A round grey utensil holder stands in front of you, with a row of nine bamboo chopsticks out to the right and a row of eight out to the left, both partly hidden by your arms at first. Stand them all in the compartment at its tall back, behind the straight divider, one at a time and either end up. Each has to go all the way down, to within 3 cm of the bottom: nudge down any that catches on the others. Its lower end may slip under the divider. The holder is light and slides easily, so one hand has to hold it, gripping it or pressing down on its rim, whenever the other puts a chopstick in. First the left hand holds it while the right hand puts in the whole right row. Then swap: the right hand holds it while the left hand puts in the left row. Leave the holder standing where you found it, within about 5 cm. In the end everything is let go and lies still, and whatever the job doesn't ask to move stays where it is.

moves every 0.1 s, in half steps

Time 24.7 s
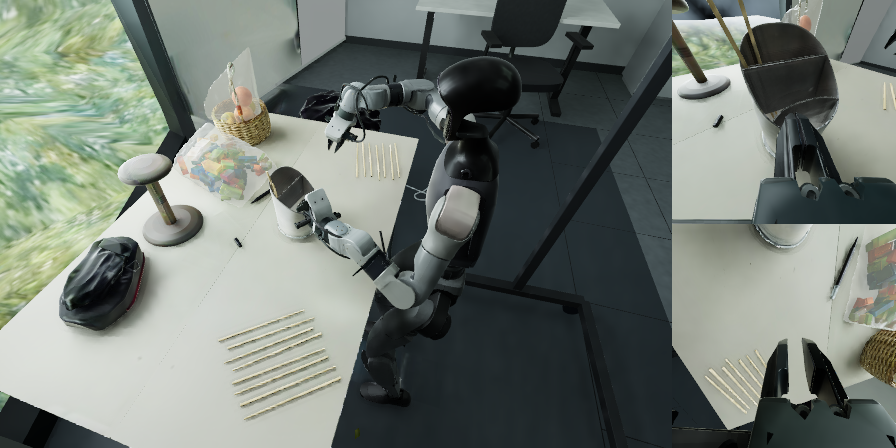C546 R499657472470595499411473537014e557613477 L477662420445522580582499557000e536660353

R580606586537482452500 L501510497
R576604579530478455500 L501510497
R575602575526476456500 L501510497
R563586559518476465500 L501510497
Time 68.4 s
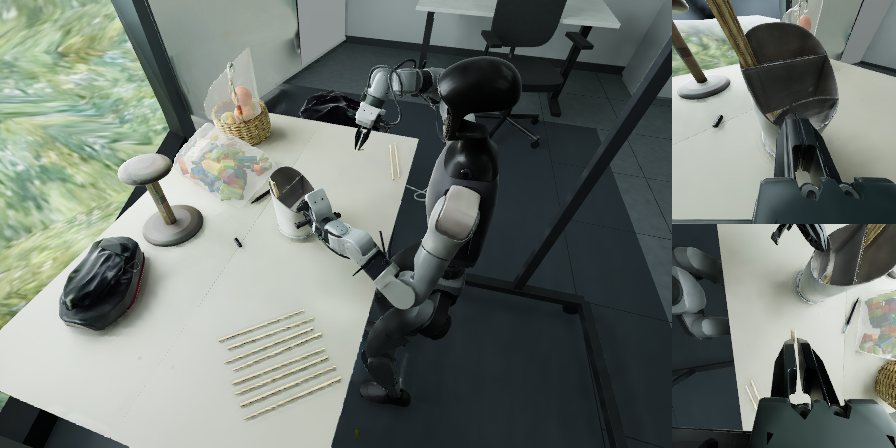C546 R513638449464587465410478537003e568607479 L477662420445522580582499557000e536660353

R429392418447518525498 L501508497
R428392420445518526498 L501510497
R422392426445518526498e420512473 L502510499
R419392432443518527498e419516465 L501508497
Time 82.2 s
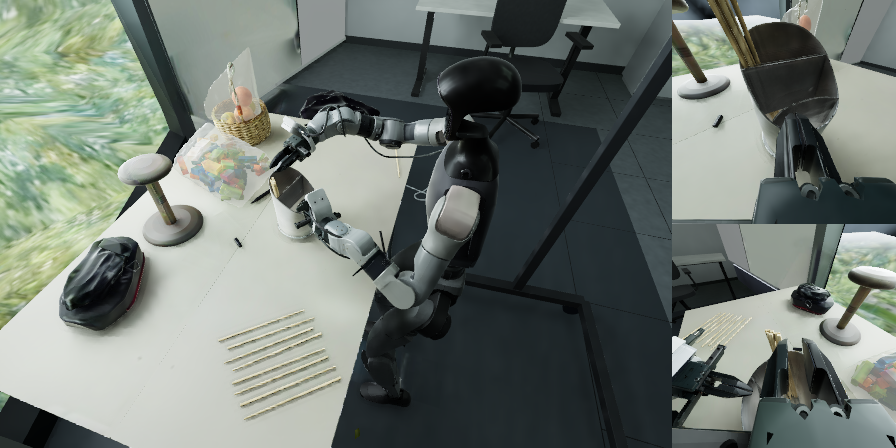C546 R460637426429530437433498574014e539629460 L477662420445522580582499557000e536660353

R539490542520502491500 L501510497
R556484562529502486500 L501508497
R577498582541502478500 L501510497
R591514593550502471500 L501510497
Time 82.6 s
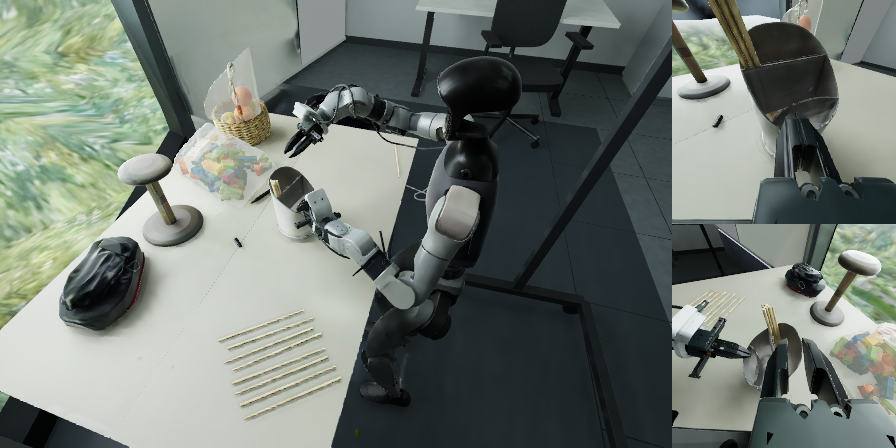C546 R471635439431548446434489575014e545624468 L477662420445522580582499557000e536660353

R596532597555500468500 L501508497
R598542596558500465500 L501510497
R598556596557500461500 L501510497
R601562598556500459500 L501510497
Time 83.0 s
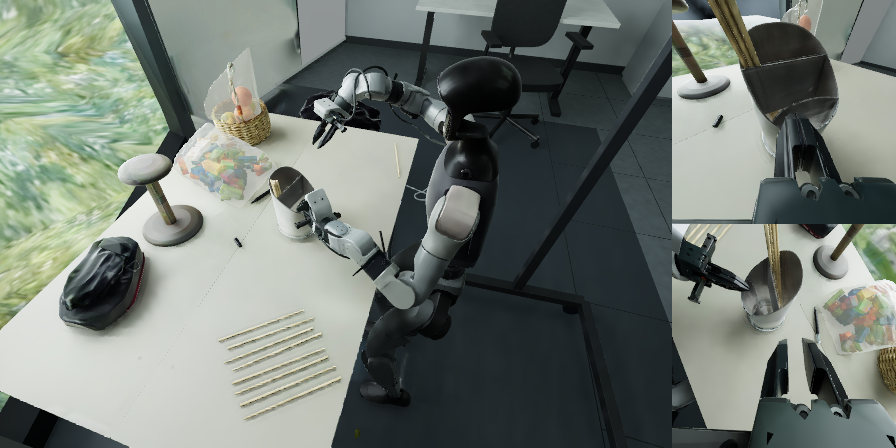C546 R488641456445576467430479568014e555615476 L477662420445522580582499557000e536660353

R603570593553498456500 L501510497
R607572590553496456500 L501510497
R611574582549492455500 L501510497
R612576580547488456500 L501510497
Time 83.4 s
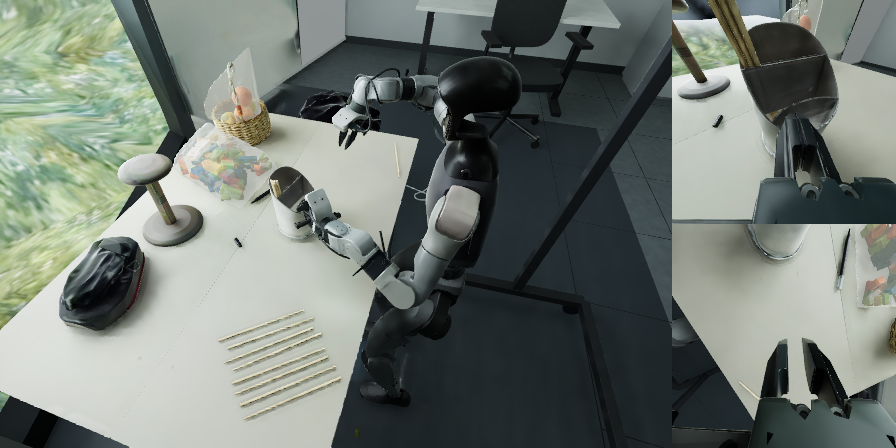C546 R508653471469594491422480559014e565611479 L477662420445522580582499557000e536660353

R616582574540482454500 L501508497
R621582568536478455500 L501508497
R622582559530470457500 L501510497
R624582552524464458500 L501508497
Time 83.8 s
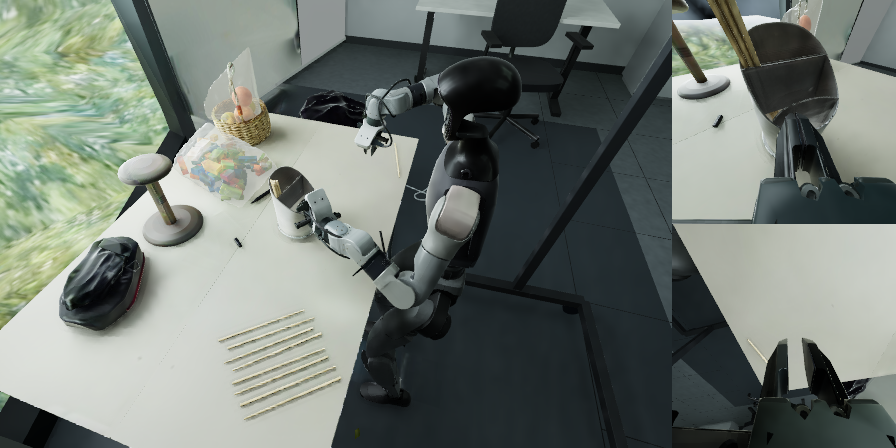C546 R529667481496600507410493543014e574610480 L477662420445522580582499557000e536660353

R619582544518458465500 L501508497
R615580537514454470500 L501508497
R597568526508456479500 L501510497
R582556520505460484500 L501508497
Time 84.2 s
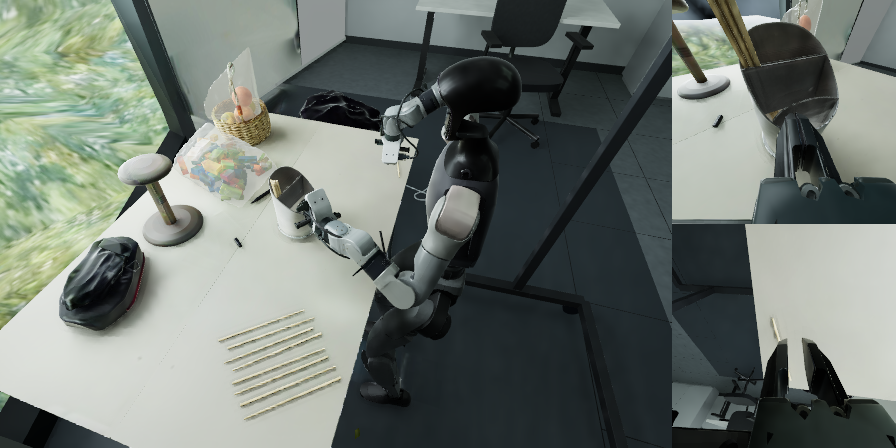C546 R548680486509599514402506518014e582608479 L477662420445522580582499557000e536660353

R559538514503472491500 L501508497
R544526511504482492500 L501510497
R528514510503492495500 L501508497
R520508510503498495500 L501508497
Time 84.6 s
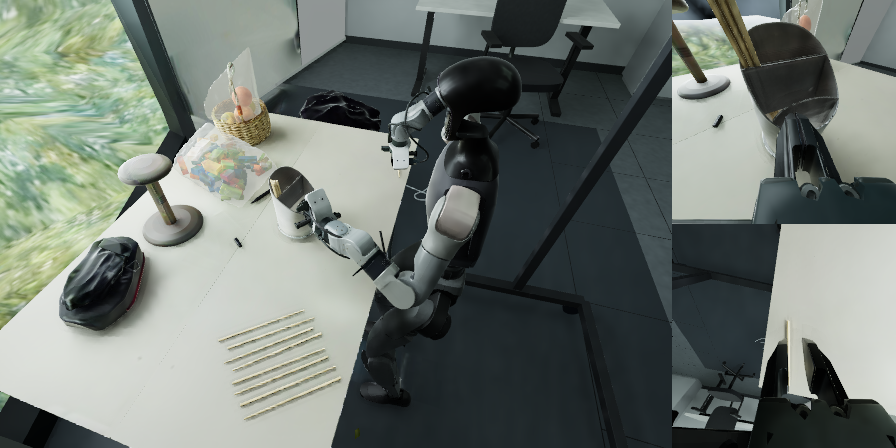C546 R553684486509599514401508507014e584608479 L477662420445522580582499557000e536660353

R518504511503502495500 L501510497
R516504512504502494500 L501508497
R518504509504502494500 L501508497
R516504512504502494500 L501508497
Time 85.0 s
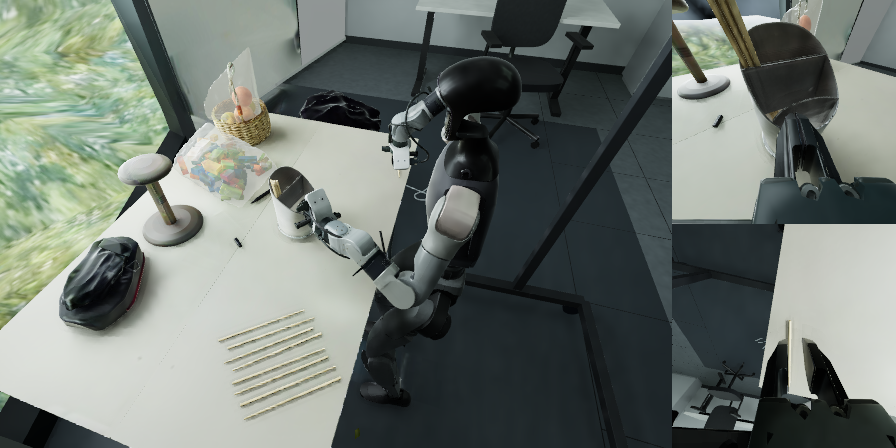C546 R553684487509598515401509506014e584608479 L477662420445522580582499557000e536660353

R513502508 L501508497
R508500506 L501508497
R505500503 L501510497
L501508497
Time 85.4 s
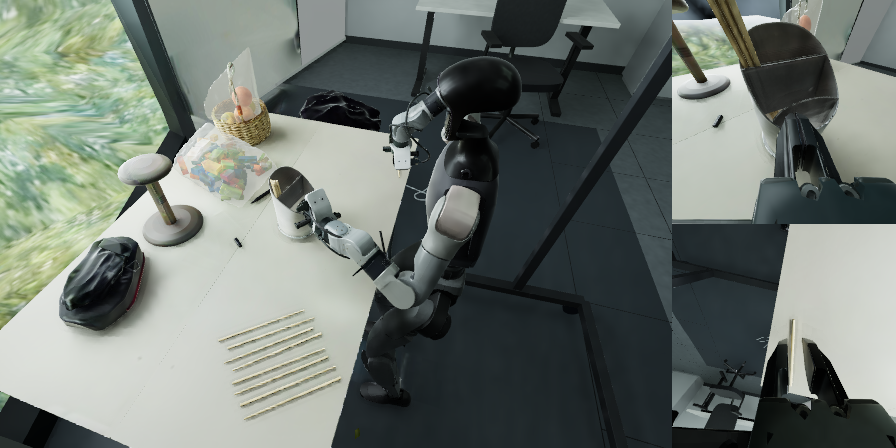C546 R554684487511598516401510507014e584608479 L477662420445522580582499557000e536660353

L501508497
L501508497
L501508497
R503512501 L501510497
R503522501 L501508497
R501530502 L501508497
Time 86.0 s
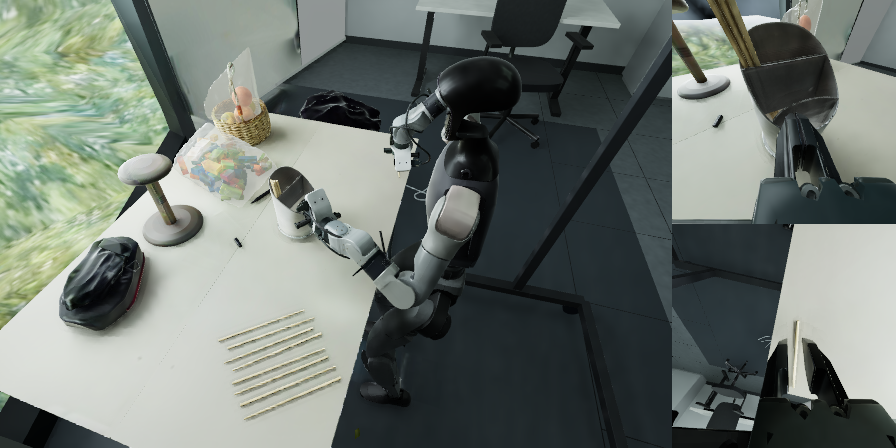C546 R556686488512598516401511507014e584609479 L477662420445522580582499557000e536660353

R497530499 L501510497
R497526499 L501508497
R497520499 L501508497
R496512499499498503486 L501510497
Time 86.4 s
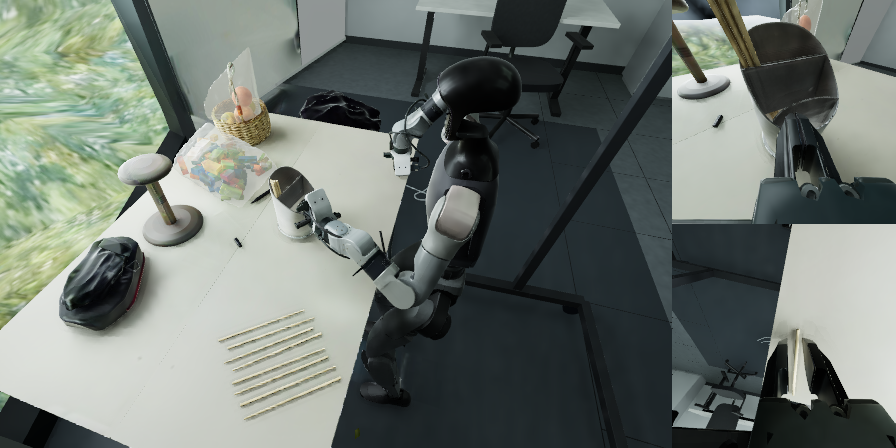C546 R556690488512598516401511507009e583611479 L477662420445522580582499557000e536660353

R497506499499498503486 L501508497
R497504497 L501508497
R497504497 L501510497
R497504497 L501508497
R487494494497502503498 L501508497
R477482493495504504498 L501508497
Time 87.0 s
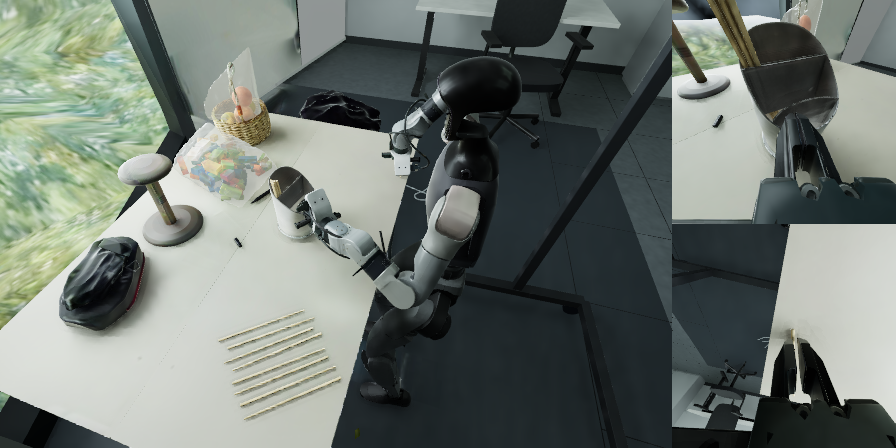C546 R555690488511598516401510507003e582611479 L477662420445522580582499557000e536660353

R453458477490512507498 L501508497
R437438468487518511498 L501508497
R422416447480524517498 L501508497
R417402430475526519498 L501508497
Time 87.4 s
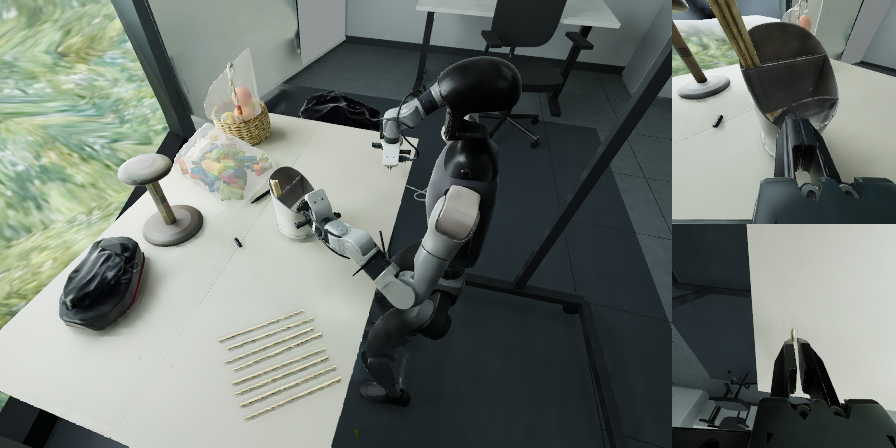C546 R544678483505600508402504518003e581609479 L477662420445522580582499557000e536660353

R414392416469528522498 L501508497
R417390411468526525498 L501508497
R419392406465524528498 L501508497
R421392406463522529498 L501508497
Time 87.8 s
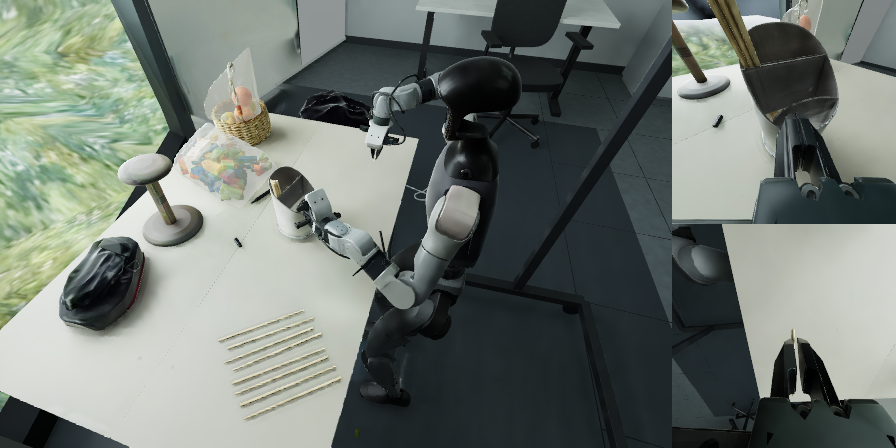C546 R528659469489599491406493534003e577607479 L477662420445522580582499557000e536660353

R421392406459520530498 L502508499
R421390406458520532498 L501508497
R422388409455520536498 L501508497
R421388412453518536498 L501510497
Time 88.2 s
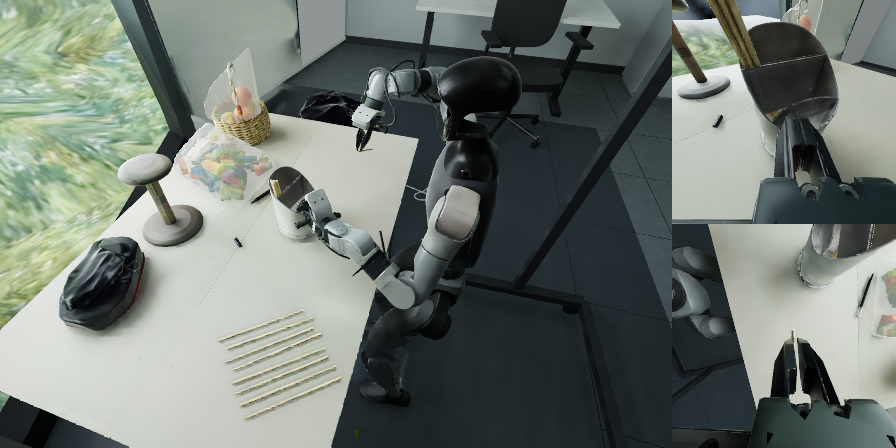C546 R514641453468590470413486548003e568606479 L477662420445522580582499557000e536660353

R421388412451516537498 L501508497
R420386414449516537498 L501508497
R417384419447514538498e426516480 L501508497
R416382422445514539498e424520472 L501508497
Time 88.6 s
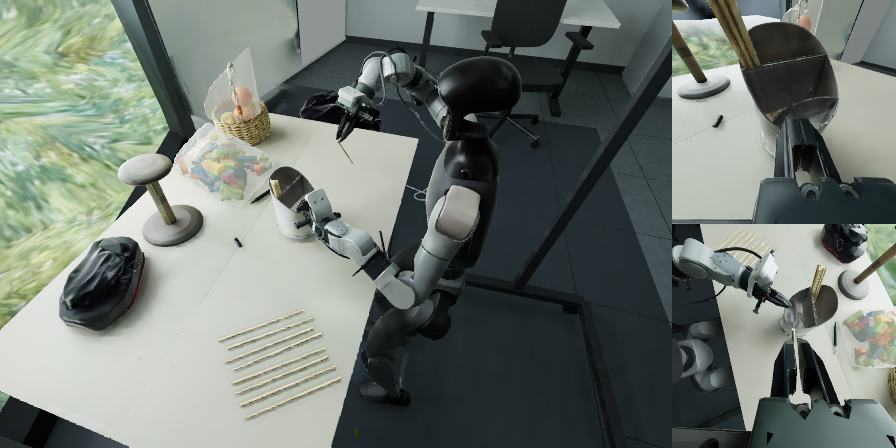C546 R499624438448569450422484560003e557608476 L477662420445522580582499557000e536660353

R410382430443512539498 L501508497
R409384439443512537498 L501508497
R401390454445510537498 L502508499
R395396467447510536498 L501508497
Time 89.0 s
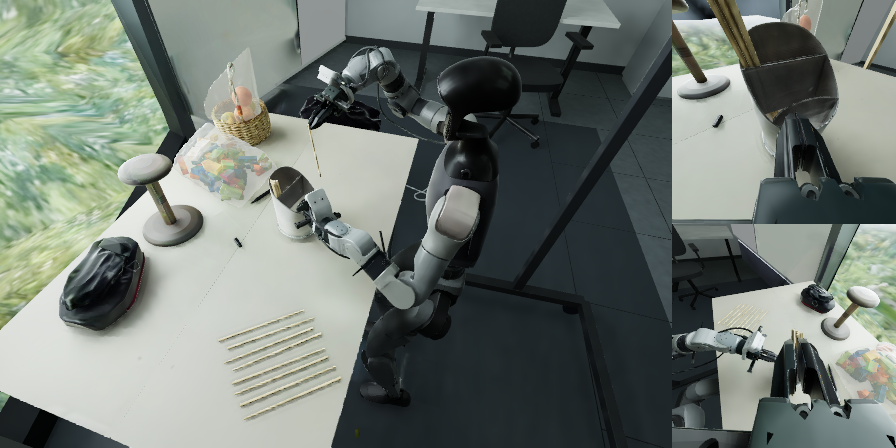C546 R482608428433539436429492570003e545612469 L477662420445522580582499557000e536660353

R398420491459508530498 L501508497
R408442507470506524498 L501508497
R437464512485502518498 L502508499
R458480507494500513498 L502508499
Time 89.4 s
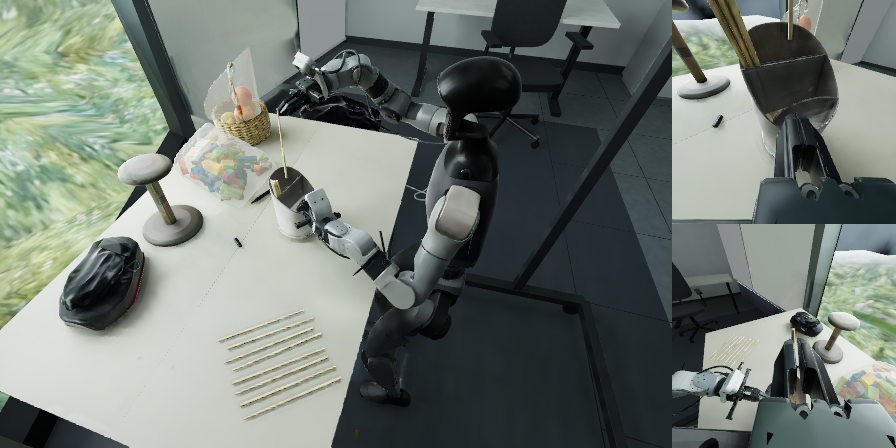C546 R467601430426520436434498575003e539613464 L477662420445522580582499557000e536660353

R482482497499498509498 L501510497
R494480487500496506498 L501510497
R503480482500494506498 L501508497
R505480482500494506498 L501510497
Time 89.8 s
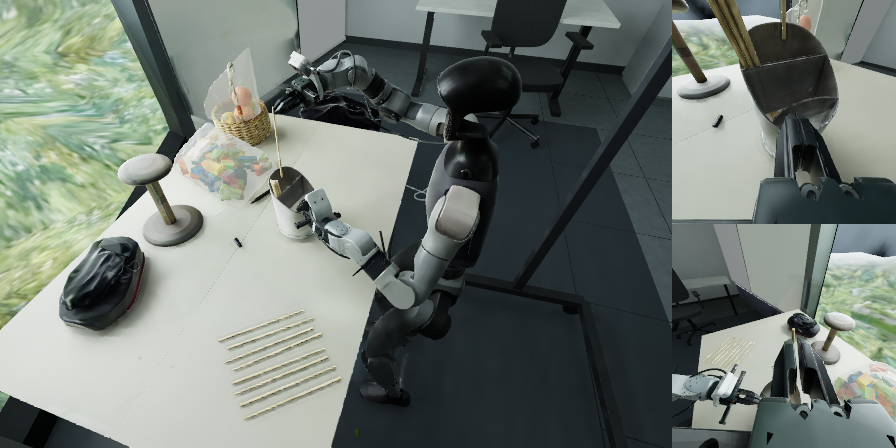C546 R465601432425519436435499576003e539612463 L477662420445522580582499557000e536660353

R507480481502494508498 L501510497
R505482482502494506498 L501508497
R503484484502496506498 L501510497
R501490491 L501510497
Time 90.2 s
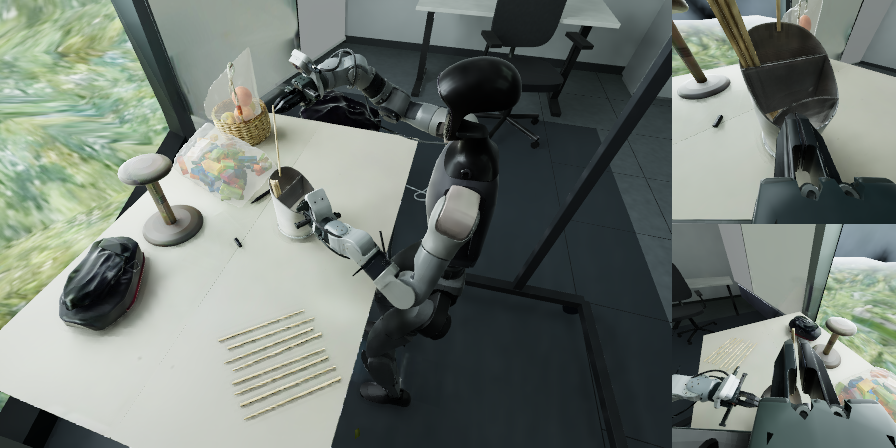C546 R465599430426518435433497574003e538611462 L477662420445522580582499557000e536660353

R501496496 L501508497
R501496497 L501510497
L501508497
L501508497
L501510497
L501508497
R502512499 L501508497
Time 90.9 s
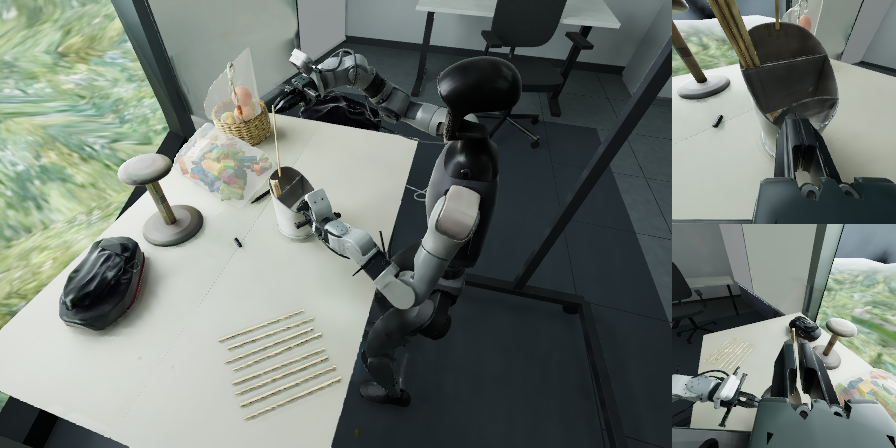C546 R465599429426517435433496574003e538612462 L477662420445522580582499557000e536660353

R502526499 L501508497
R499558496501500496498 L501508497
R495580491503500495498 L501508497
R489598487504500492498 L501508497
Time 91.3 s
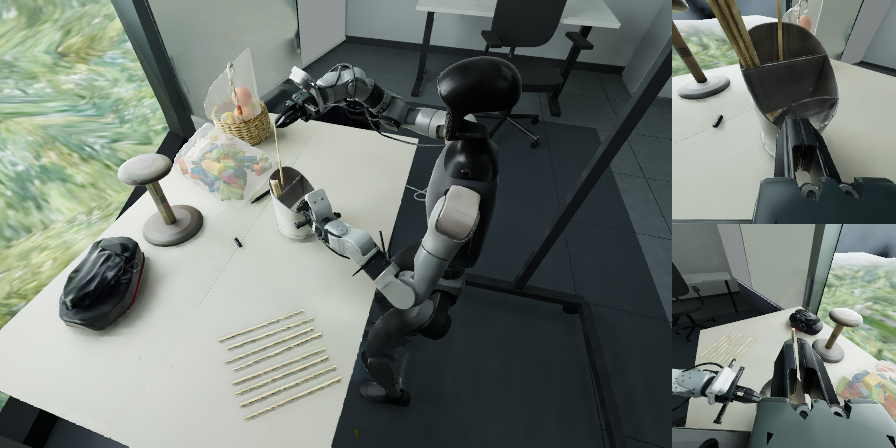C546 R465611429427521435433497574003e539619463 L477662420445522580582499557000e536660353

R484606482506498492498 L501508497
R481608485508500491498 L502508499
R480608490510502491498 L501508497
R483596493508502491498 L501508497
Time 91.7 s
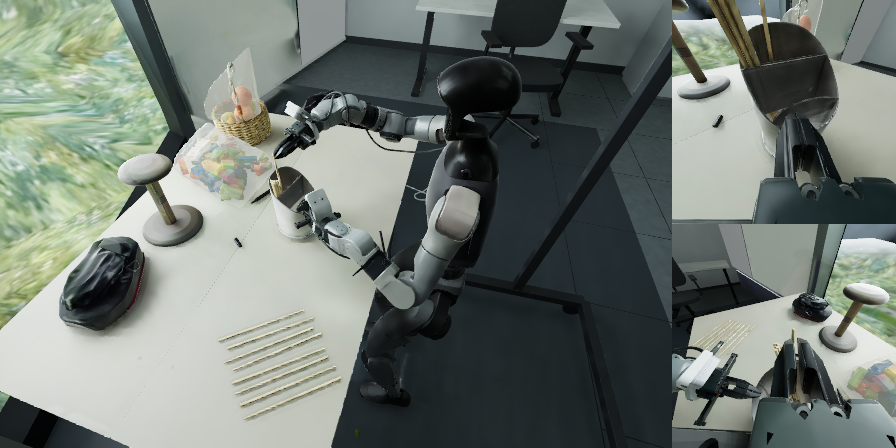C546 R462630425429527435433499574003e539627461 L477662420445522580582499557000e536660353

R484584497506502494498 L501508497
R490560501 L501508497
R494542502 L501508497
R500524500502500499514 L501508497
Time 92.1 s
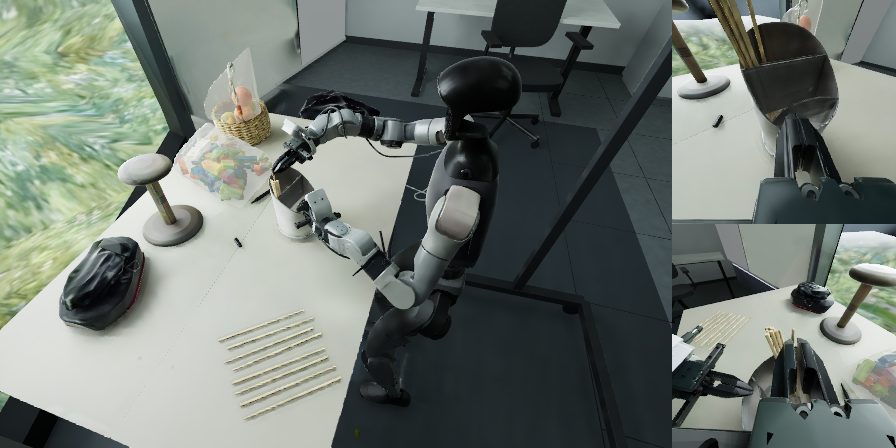C546 R460639425428530437434498575005e539630459 L477662420445522580582499557000e536660353

R502514499500498500512 L501508497
R508506506500498500507 L501508497
R514502512 L502508499
R536498526499502498500 L501508497
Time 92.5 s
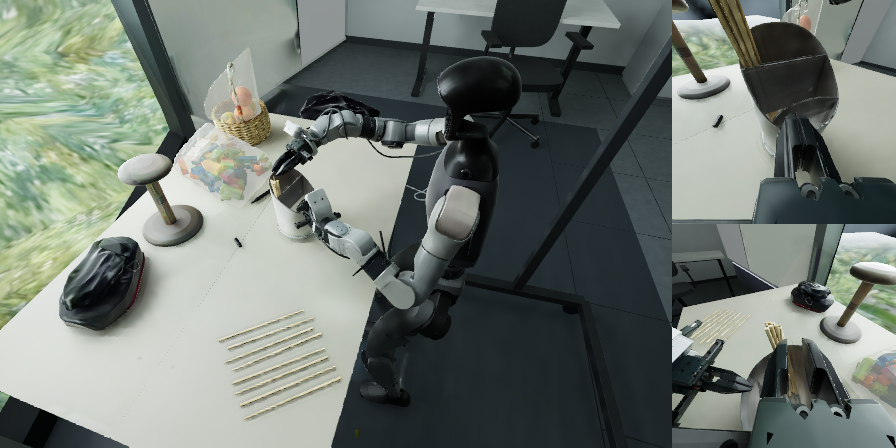C546 R462640426428530437433498574014e541632461 L477662420445522580582499557000e536660353

R553494535499504498500 L501508497
R577490536496512501500 L501508497
R591490529494516502500 L502508499
R600498516495526504500 L501508497
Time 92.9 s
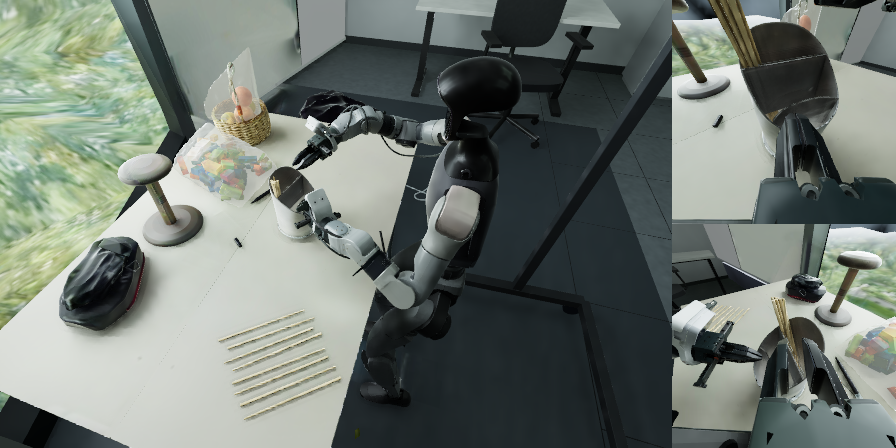C546 R475642434423531444441499581014e553638469 L477662420445522580582499557000e536660353

R600504504493532504500 L501508497
R589524488494534506486e584572486 L501508497
R576536482496536506486e576574467 L501508497
R544542481500528506500 L501510497
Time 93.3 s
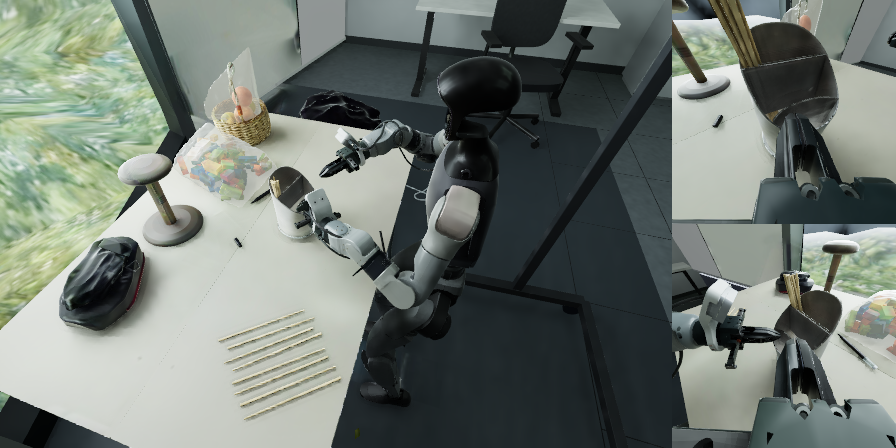C546 R490648431413528459458503591000e568649467 L477662420445522580582499557000e536660353

R522546489504522505500 L501508497
R505542490503510501500 L501508497
R503534489 L501508497
R501522496 L501508497
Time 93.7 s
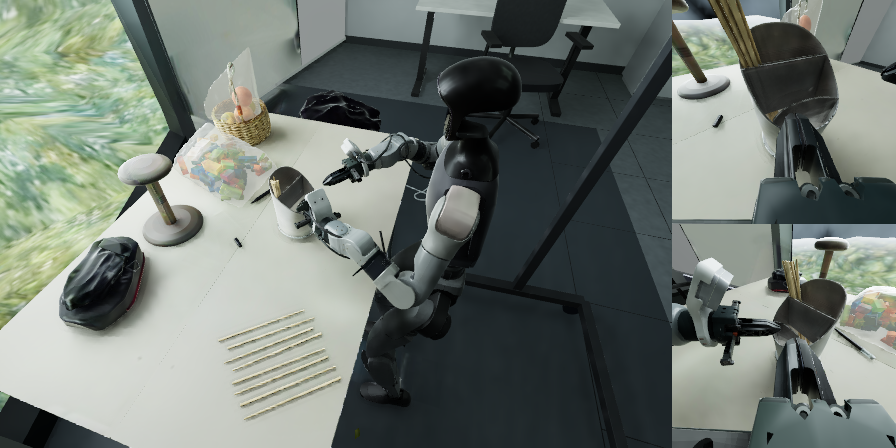C546 R491653430410526466465500594000e572653464 L477662420445522580582499557000e536660353

R503518497 L501508497
R506514498 L501508497
R506514498 L501508497
R506512498 L501508497
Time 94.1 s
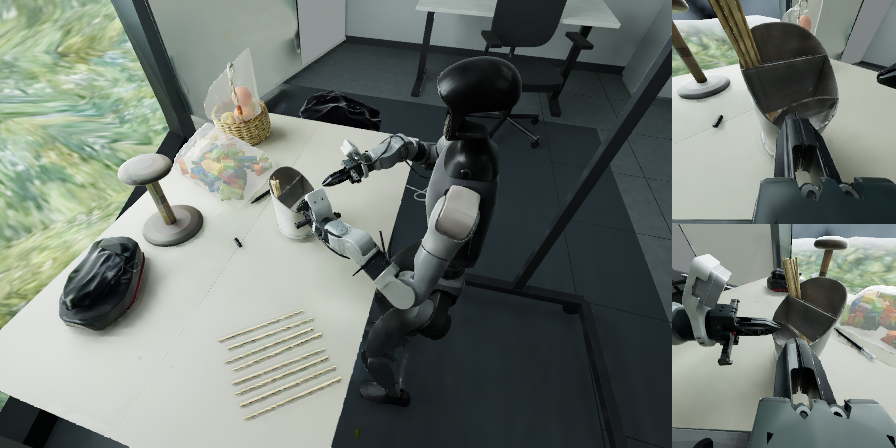C546 R491653430410526466465500594000e572653464 L477662420445522580582499557000e536660353

R506512498 L501510497
R506508498 L501508497
R504506499 L501508497
L501508497
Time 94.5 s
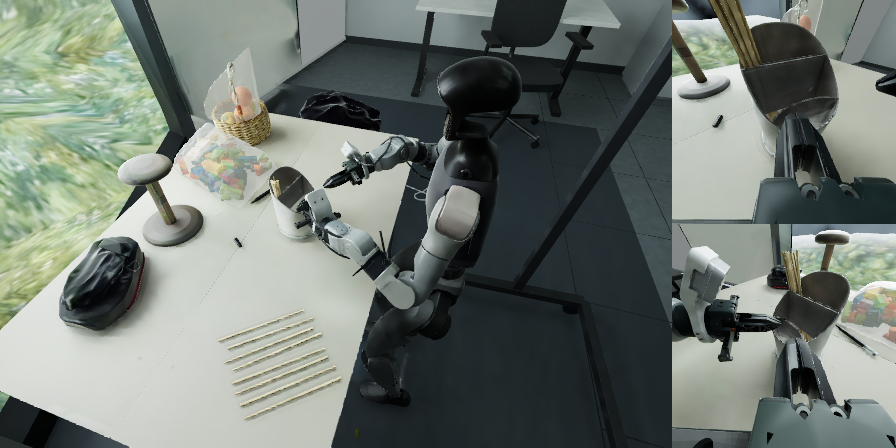C546 R492655430410528466465501594000e573654464 L477662420445522580582499557000e536660353

L501508497
L501510497
L501508497
L501500497492500501500
L503492495488502502500
L505476482473506509500
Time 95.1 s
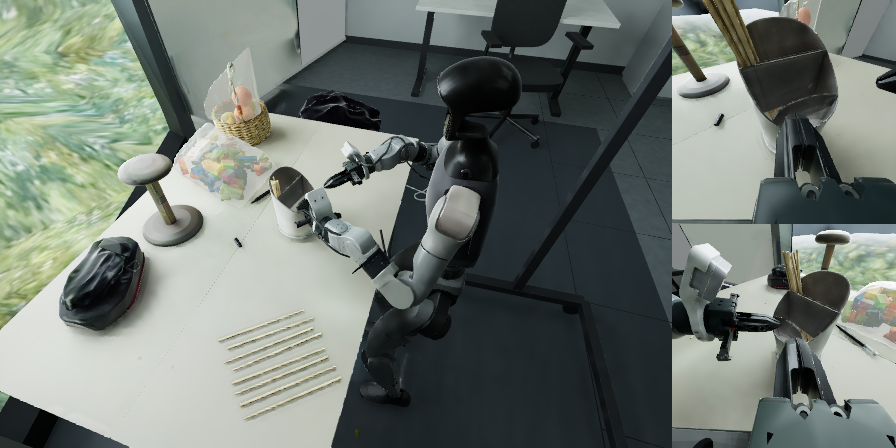C546 R492655430410527466465501594000e573654464 L478662419446528579583503555000e534659352

L503462472461510517500
R492500496 L503454451449516523500
R486500494 L508454439441522525500
R467502488 L506472422434524523514
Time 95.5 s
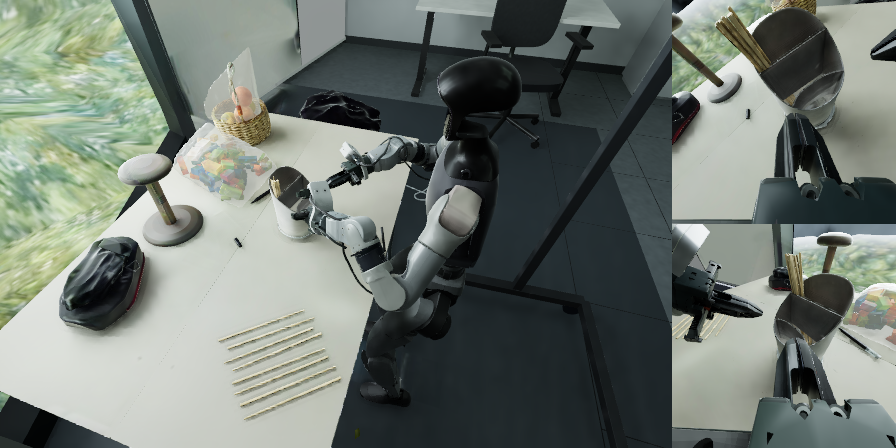C546 R490654428410527465464501593000e571654463 L478657408449548571586532541002e527647343

R453506486 L507484418431526520506
R456522487 L505500412432528516500
R464538493 L502504407431528514500
R480542496 L500512408434532509506
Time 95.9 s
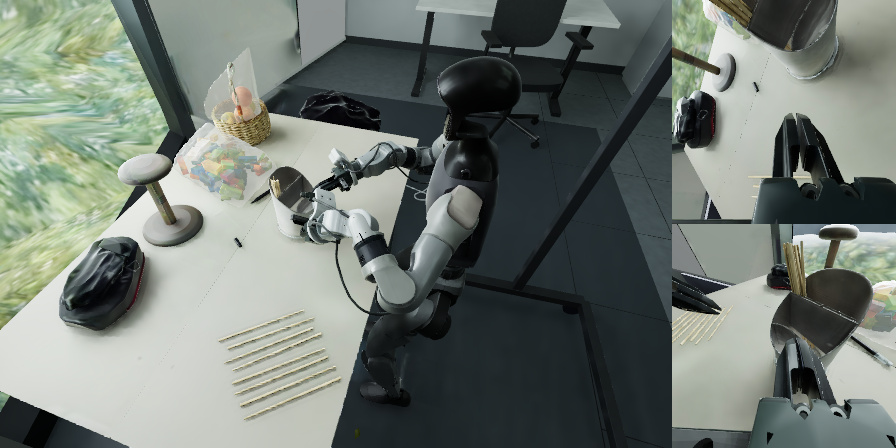C546 R483658426410528466465501594000e566655460 L480658391455573552587549506003e526630333

R489536497 L495516405433532507506
R496528499 L494524403434536503507
R496524499 L491528402435540500505
R497520499 L492534404436546496507
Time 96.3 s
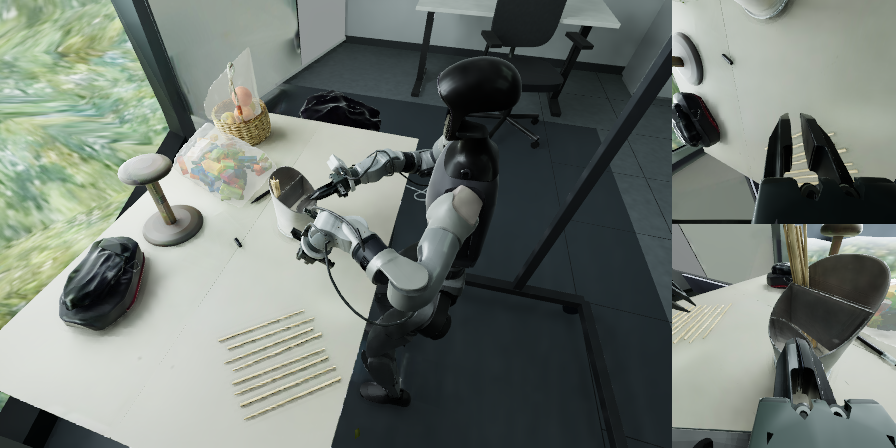C546 R482662426410525465464501593000e567656459 L480664374466590527585542467012e528620330

R500520500 L490538404437548493505
R501520504 L488542411440554490500
R501520504501502496500 L486544418443558487500
R501520504502504493500 L488546443453564484500
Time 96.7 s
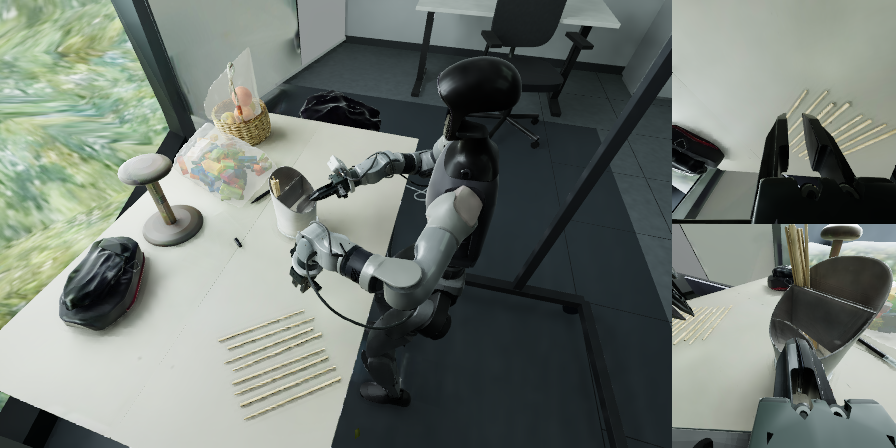C546 R482662425409523465464501593000e567656459 L479674360479598504569518430015e526622332

R501520504502504493500 L489546459459564484500
R504520505502502493500 L492542482470556486500
R503516503502502493500 L494536494477548488500
R503516503502502493500 L496524499487532494500
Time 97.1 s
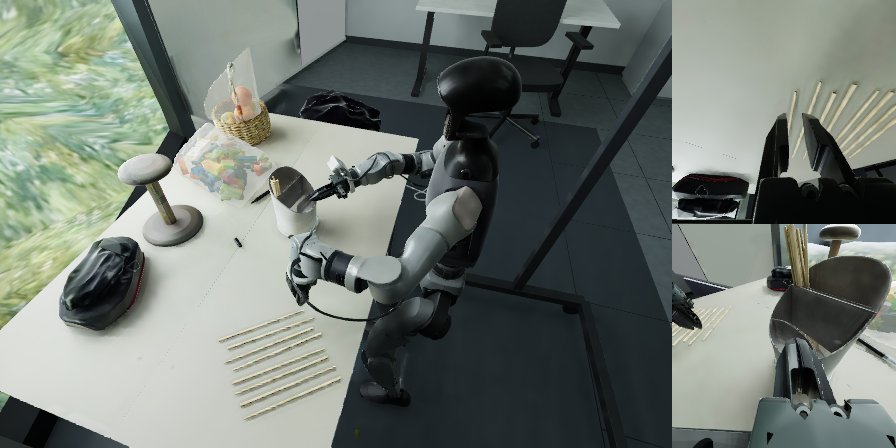C546 R482662425409523466465501594000e567656459 L479682358488599493543499410015e521626337

R503516503502500493500 L495516497493520498500
R503516503503500495500 L493504498498510501500
R503516503503500495500 L492496501
R502516506503502495500 L492492502
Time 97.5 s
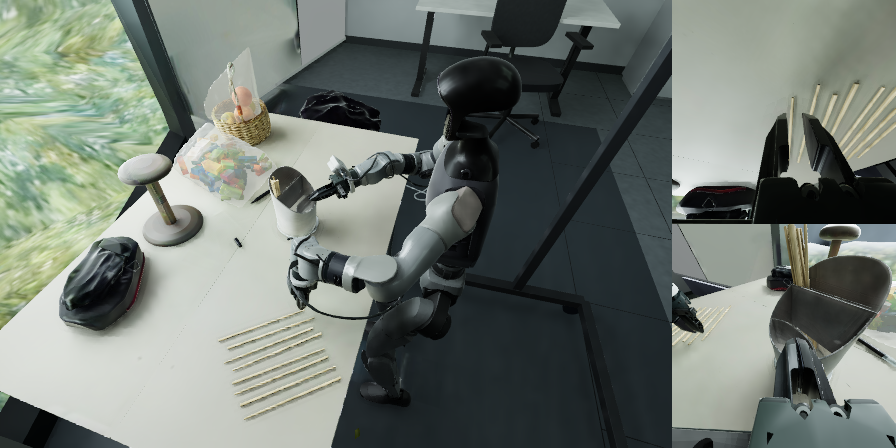C546 R482662425409523466465501594000e567656459 L479685358489599491537495407015e519627338

R504518505502502493500 L490490503
R504518505502502493500 L490490503
R503518503502500493500 L490490503
R503516503502500493500 L493492504
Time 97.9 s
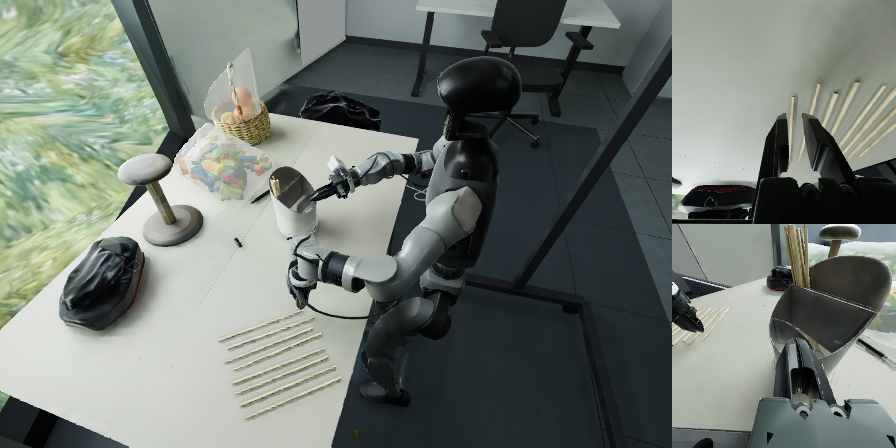C546 R482662425409523466465501594000e567656459 L479684358489599491537496407015e519627338

R503516503502500493500 L492492502
R503516503502502493500 L496494501
R503516503502502493500
R503516503
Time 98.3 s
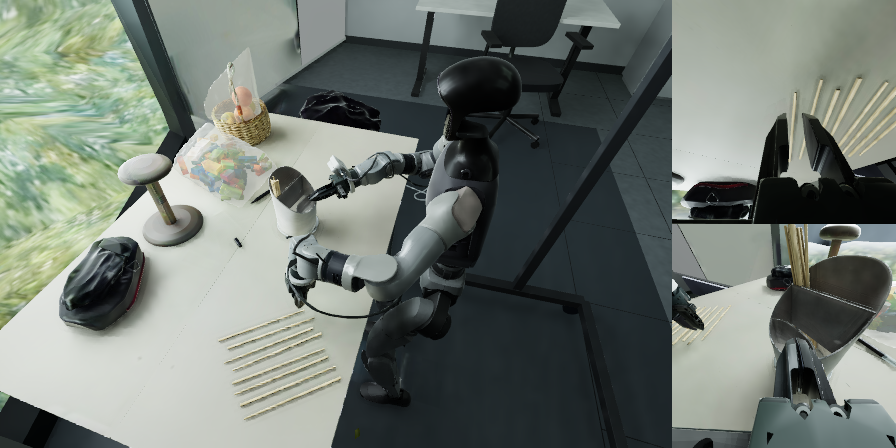C546 R482662425409524466465501594000e567656459 L478684358488599492537497407015e519627338

R501516504
R501516504
R503516503 L501506497
R503516503 L503512497
R501516504 L504512499498498501500
R501516504 L506514498
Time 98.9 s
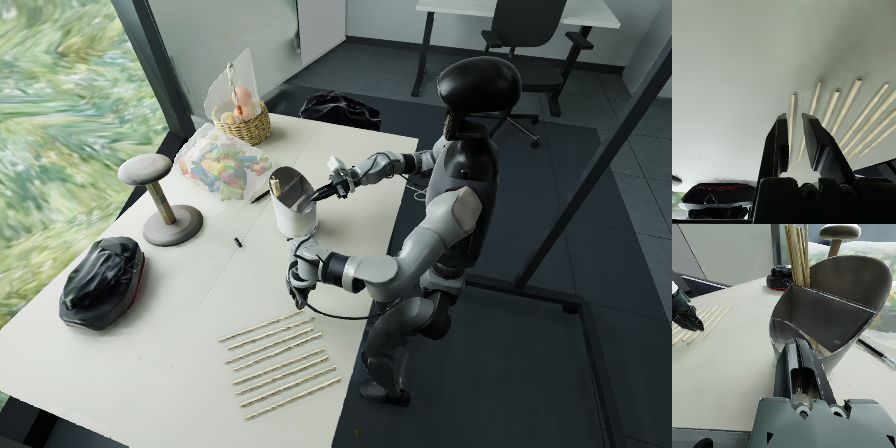C546 R482662425409524466465500594000e567656459 L479685358488599491537496407015e520627338

R503516503 L506516500
R503516503 L506514500
R503516503 L504514501
R503516503 L503514501
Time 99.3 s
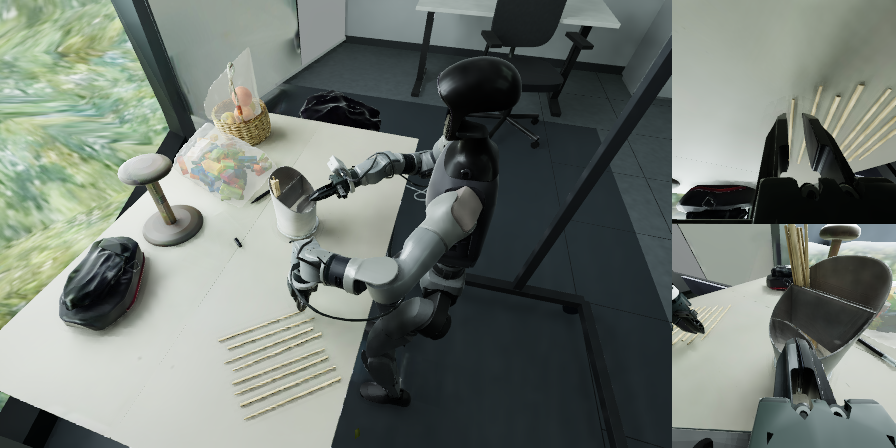C546 R482662425409524466465500594000e567656459 L479687358487599491538497407015e520628338

R503516503 L503516501
R503516503 L502518499
R503516503 L504518499
R503516503 L504518499
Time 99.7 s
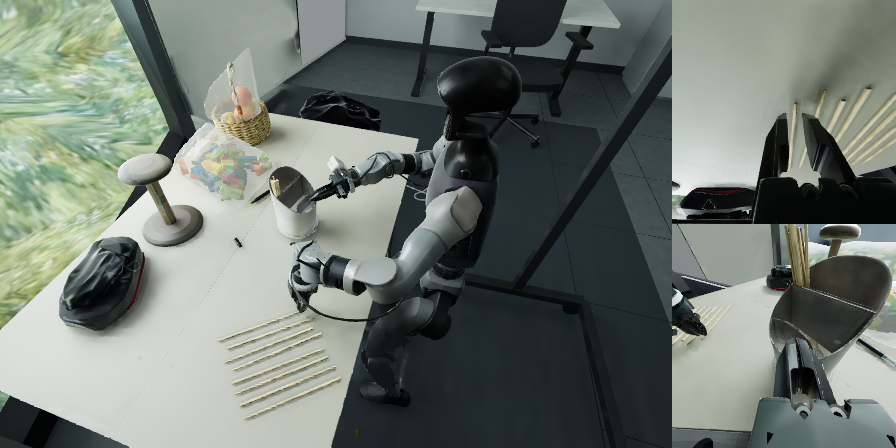C546 R482662425409524466465500594000e567656459 L479689358487599492537497407015e520629338

R503516503 L504518499
R503516503 L504518499
R503516503 L504518499
R503516503 L504518499
